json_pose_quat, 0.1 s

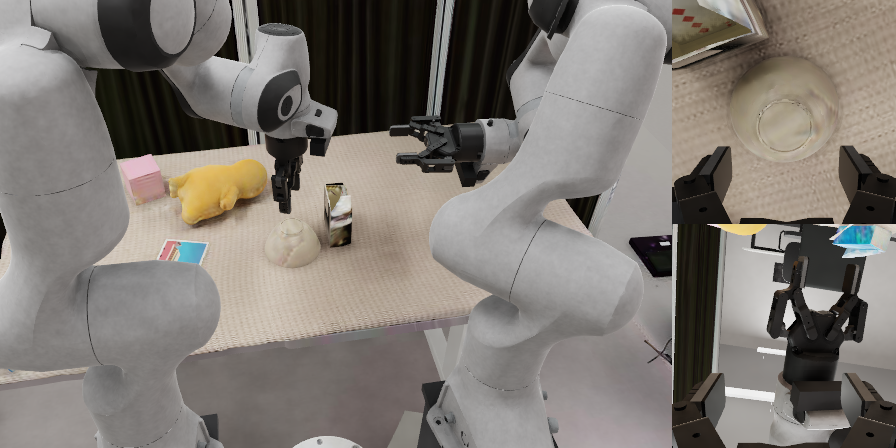R 462 -214 206, 6 100 4, -99 6 -14, 68. L 427 3 138, 0 0 -100, -94 35 0, 62. Camera -478 72 870, 74 -13 -66, -17 -99 0
{"right": {"position": [0.462, -0.214, 0.206], "rotation": [0.558, -0.510, 0.469, 0.457], "gripper": 0.068}, "left": {"position": [0.427, 0.003, 0.138], "rotation": [0.000, 0.571, -0.821, -0.001], "gripper": 0.062}}

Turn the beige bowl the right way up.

{"right": {"position": [0.461, -0.214, 0.205], "rotation": [0.558, -0.509, 0.470, 0.457]}, "left": {"position": [0.427, 0.002, 0.109], "rotation": [0.000, 0.571, -0.821, 0.000]}}
